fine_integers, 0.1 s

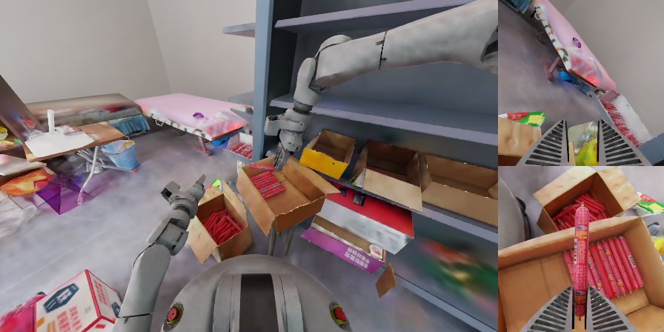R 543 -91 619, 8 19 -98, 99 7 10, 15. L 588 250 514, 97 3 -24, 20 -65 73, 39. Base. Camera 38 24 987, 81 0 -58, 0 -100 0
54292,-9053,61866,-20685,-22496,-3062,1524,58776,24987,51405,19408,9183,15406,3932,0,0,0

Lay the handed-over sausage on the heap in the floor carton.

55061,-6108,61979,-21103,-21637,-3630,858,58855,25048,51937,19405,9172,15400,4034,-26,0,0
